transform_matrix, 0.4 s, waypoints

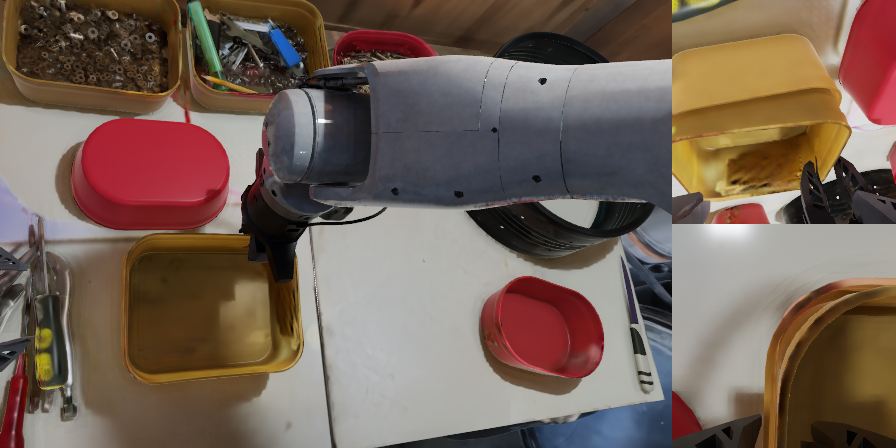R 335 12 87, -7 0 -100, -100 -2 7, 21. L 252 242 180, 20 -75 -63, 97 4 25, 56. Camera 152 203 720, 28 -42 -86, -12 -91 41
right matrix: 0.018 -0.998 -0.067 0.335 -1.000 -0.017 -0.001 0.012 0.000 0.067 -0.998 0.087; gripper: 0.021
left matrix: 0.164 0.967 0.195 0.252 0.661 0.039 -0.749 0.242 -0.732 0.252 -0.633 0.180; gripper: 0.056

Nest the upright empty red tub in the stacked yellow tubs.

right matrix: 0.017 -0.997 -0.069 0.334 -1.000 -0.017 -0.002 0.012 0.001 0.069 -0.998 0.097; gripper: 0.022
left matrix: 0.164 0.966 0.199 0.252 0.663 0.041 -0.748 0.242 -0.730 0.255 -0.634 0.180
